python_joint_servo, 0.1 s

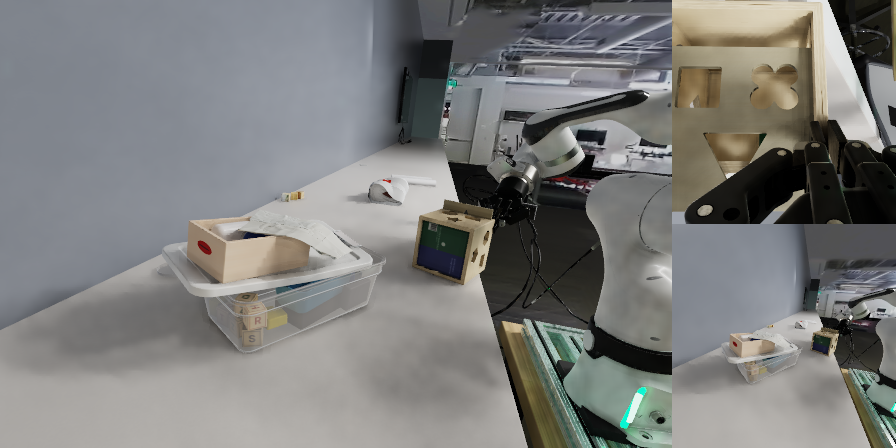R joints 23 -53 -97 -125 -8 93 -120, 178 -324 117, 35 75 -56, -91 42 -1, 10. Camera 362 614 358, 23 -93 -29, -96 -26 7
arm.servo_j([0.394, -0.928, -1.688, -2.190, -0.132, 1.622, -2.095])
arm.gripper.move(0.010)

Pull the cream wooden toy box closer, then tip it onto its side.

arm.servo_j([0.394, -0.926, -1.688, -2.190, -0.131, 1.622, -2.096])
arm.gripper.move(0.000)
